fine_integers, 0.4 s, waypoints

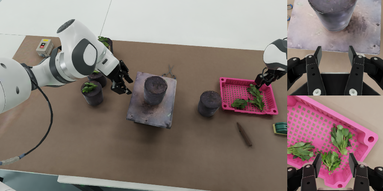R 598 -484 93, 1 3 -100, 42 -91 -2, 52. L 479 115 172, 1 -50 -87, -100 -1 0, 55. Camera -10 5 864, 54 6 -84, 9 -100 -1
59798,-48434,9323,-30458,-6617,-300,5216,47878,11463,17195,19426,-19150,5170,5549

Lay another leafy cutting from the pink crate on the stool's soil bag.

61494,-48731,1899,-30749,-6361,29,5212,47878,11463,17195,19445,-19143,5173,5604
